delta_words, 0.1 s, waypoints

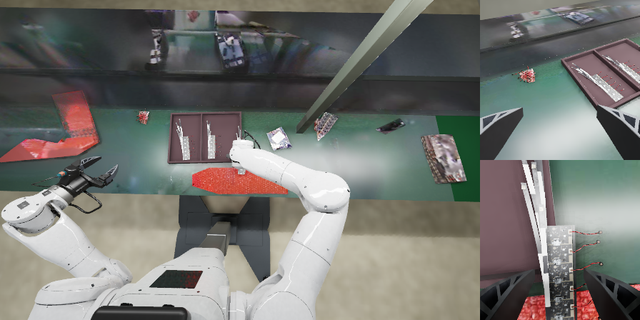R 9 883 191, 1 99 16, 100 0 -7, 54. L -542 698 136, 31 60 74, 91 2 -40, 90. Camera 938, 0 98 21, 100 0 0

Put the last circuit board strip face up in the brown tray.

R down 8 cw 1 open 2
